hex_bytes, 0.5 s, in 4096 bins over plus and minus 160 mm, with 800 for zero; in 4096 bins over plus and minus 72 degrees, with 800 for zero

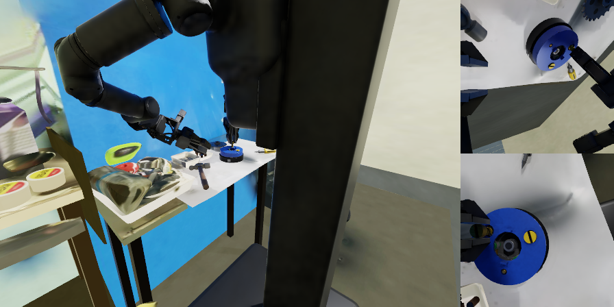R 12 309 1025, 0 100 0, -85 0 -53, 18. L -104 286 835, 85 50 17, 51 -71 -48, 29. Camera 393, 0 35 94, 100 0 0

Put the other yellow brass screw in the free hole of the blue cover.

7F7800844800800800FFF800800800800800800B93
